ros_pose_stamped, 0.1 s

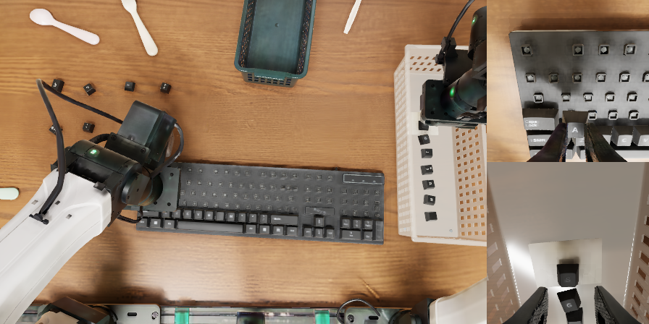R 359 -319 47, 4 -1 -100, -8 -100 1, 32. L 219 159 60, 6 -3 -100, -6 -100 2, 14. Camera 133 3 719, 21 2 -98, 1 -100 -2
right_pose: {position: {x: 0.3589, y: -0.3192, z: 0.0474}, orientation: {x: 0.999, y: -0.038, z: 0.020, w: 0.006}}
right_gripper: {position: 0.0315}
left_pose: {position: {x: 0.2192, y: 0.1590, z: 0.0596}, orientation: {x: 0.999, y: -0.031, z: 0.032, w: 0.012}}
left_gripper: {position: 0.0135}

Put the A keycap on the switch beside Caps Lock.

right_pose: {position: {x: 0.3579, y: -0.3191, z: 0.0447}, orientation: {x: 0.999, y: -0.038, z: 0.017, w: 0.004}}
right_gripper: {position: 0.0318}
left_pose: {position: {x: 0.2178, y: 0.1599, z: 0.0570}, orientation: {x: 0.999, y: -0.032, z: 0.034, w: 0.008}}
left_gripper: {position: 0.0078}
